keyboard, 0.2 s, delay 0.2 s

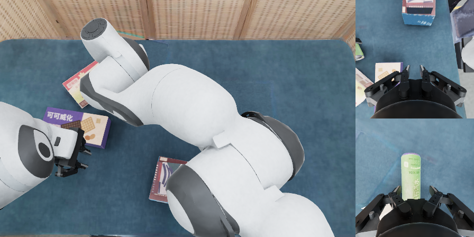R -152 821 413, 14 99 1, 33 -4 -94, 84. L -278 756 156, 25 97 -4, -15 0 -99, 30. Camera 861, 0 94 35, 100 0 0

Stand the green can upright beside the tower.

R> x14
